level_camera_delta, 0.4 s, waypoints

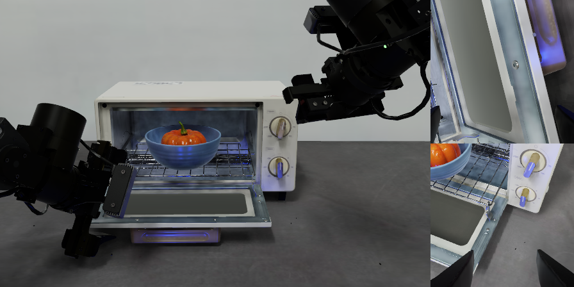R 136 131 583, -28 60 75, 93 -3 37, 43. L -153 287 628, 34 58 74, -23 82 -53, 82. Camera 339, 0 28 96, 100 0 0

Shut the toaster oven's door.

R512496496501498502503 L500496502502500500501
